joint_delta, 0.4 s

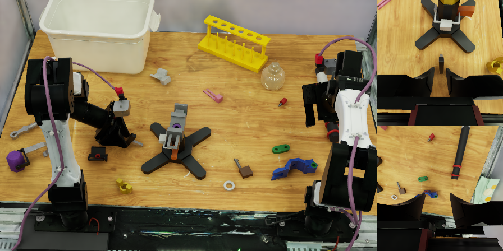R joints -10 59 50 -49 -11 -17, 239 -326 158, 56 9 -82, 17 -99 0, 67. L joints 5 103 49 -45 56 100, 262 206 31, 0 -83 -56, -100 0 0, 32. Camera -668 0 1199, 64 2 -77, 3 -100 0

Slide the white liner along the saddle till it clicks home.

L500496500492495499501
